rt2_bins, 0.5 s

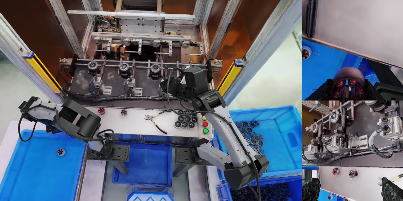R 239 -53 384, 54 56 -63, -3 -73 -68, 68. L 90 426 206, 6 -13 -99, 34 -93 14, 35. Camera -196 6 1076, 47 1 -88, 4 -100 1

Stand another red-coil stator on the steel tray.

0 121 141 128 163 125 128 72 151 87 135 110 133 158 191
